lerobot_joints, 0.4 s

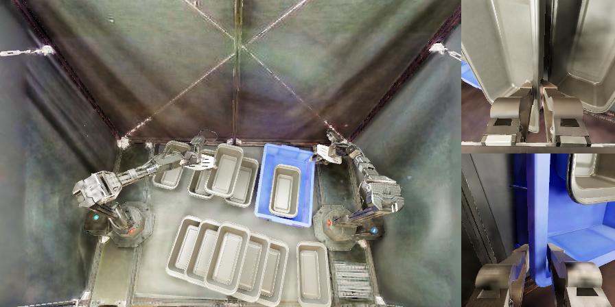R joints -95 -4 41 38 53 -18, 306 -383 82, 14 48 -86, 14 85 50, 18. L joints 37 -3 28 -16 30 -33, 238 98 140, 24 -54 -80, 21 84 -50, 4. Camera -237 15 1239, 44 0 -90, 2 -100 1
{"right_j1.pos": -94.9, "right_j2.pos": -4.1, "right_j3.pos": 40.7, "right_j4.pos": 38.5, "right_j5.pos": 53.0, "right_j6.pos": -17.8, "right_grip.pos": 32, "left_j1.pos": 36.7, "left_j2.pos": -3.0, "left_j3.pos": 27.9, "left_j4.pos": -16.1, "left_j5.pos": 29.6, "left_j6.pos": -33.4, "left_grip.pos": 7}

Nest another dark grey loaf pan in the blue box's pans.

{"right_j1.pos": -94.9, "right_j2.pos": -4.1, "right_j3.pos": 40.7, "right_j4.pos": 38.5, "right_j5.pos": 53.0, "right_j6.pos": -17.8, "right_grip.pos": 0, "left_j1.pos": 32.7, "left_j2.pos": -0.3, "left_j3.pos": 21.9, "left_j4.pos": -10.8, "left_j5.pos": 31.2, "left_j6.pos": -41.5, "left_grip.pos": 0}
